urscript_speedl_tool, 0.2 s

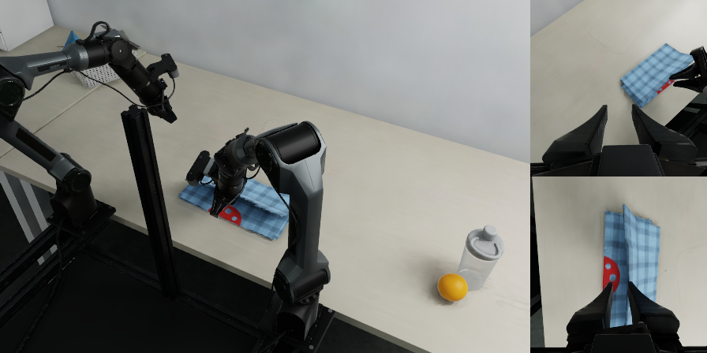R -90 882 895, -10 91 41, 45 -32 83, 25. L -239 748 1053, 43 89 18, 39 -1 -92, 39. Camera 955, 0 67 74, 100 0 0

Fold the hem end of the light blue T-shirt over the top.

speedl(in_tool([-0.018, -0.050, 0.060, 0.17, -0.13, 0.01]), a=5) # right
rq_move(185) # right
speedl(in_tool([0.000, 0.000, 0.000, 0.00, 0.00, 0.00]), a=5) # left
rq_move(153) # left
